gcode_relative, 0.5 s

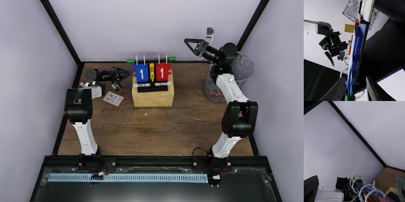R 466 -155 436, 46 87 19, 71 -23 -67, 93. L 422 139 263, 9 -99 3, 86 6 -51, 23. Camera -172 3 959, 52 1 -86, 0 -100 -1

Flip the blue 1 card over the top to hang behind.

T1 G91 G1 X0.0 Y0.0 Z0.0 A0.0 B0.0 C0.0 S93.4
T2 G91 G1 X-0.4 Y0.3 Z-0.5 A0.1 B0.0 C0.1 S23.9
